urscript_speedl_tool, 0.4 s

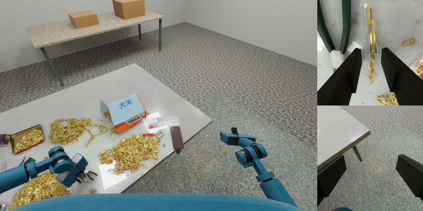R 424 769 521, 2 68 73, 100 3 -5, 72. L -434 899 313, 0 100 -1, -39 -1 -92, 27. Base. Camera 914, 0 71 71, 100 -1 0

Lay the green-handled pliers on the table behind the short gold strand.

speedl(in_tool([0.000, 0.000, 0.000, 0.00, 0.00, 0.00]), a=5) # right
rq_move(0) # right
speedl(in_tool([-0.012, -0.032, -0.065, 0.01, -0.02, 0.08]), a=5) # left
rq_move(143) # left
set_base([0.000, 0.000, 0.006])
